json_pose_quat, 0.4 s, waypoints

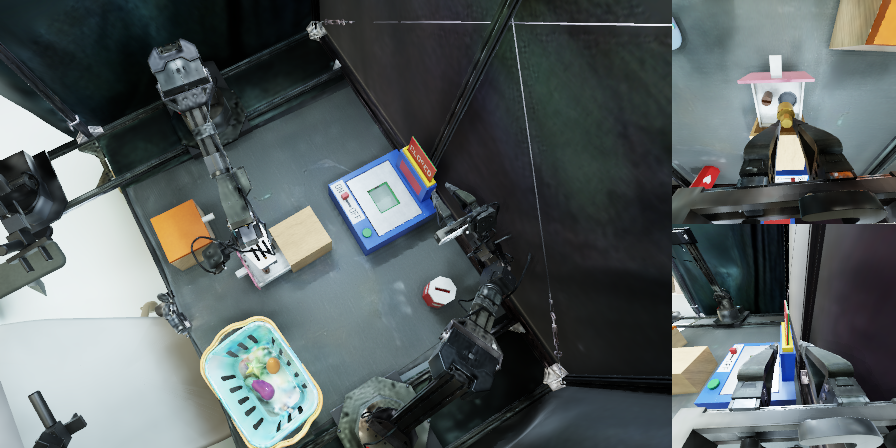R 381 -89 201, 2 100 0, 100 -2 0, 29. L -43 26 107, 0 -2 -100, -6 100 -2, 18. Camera -33 -301 1193, 15 26 -95, 86 -50 0
{"right": {"position": [0.381, -0.089, 0.201], "rotation": [0.496, -0.504, -0.496, -0.503], "gripper": 0.029}, "left": {"position": [-0.043, 0.026, 0.107], "rotation": [0.002, 0.031, -0.999, 0.010], "gripper": 0.018}}

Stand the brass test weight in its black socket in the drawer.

{"right": {"gripper": 0.030}, "left": {"position": [-0.046, 0.031, 0.089], "rotation": [-0.002, 0.028, -1.000, 0.000], "gripper": 0.011}}
